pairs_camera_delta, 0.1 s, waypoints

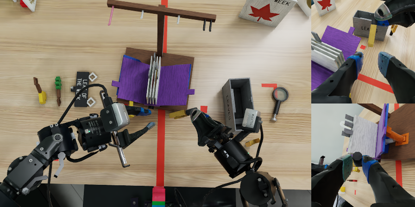R 87 20 666, -56 -71 42, 49 13 86, 12. L -13 33 657, 89 -22 39, 33 91 -25, 21. Camera 822, 0 -22 -98

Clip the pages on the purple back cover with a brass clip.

R: position x=+34 y=-18 z=+5 rotation rx=+0.7 ry=+3.3 rz=+10.6 grip=-12 | L: position x=-3 y=-4 z=-6 rotation rx=-4.2 ry=-4.7 rz=-10.0 grip=+1
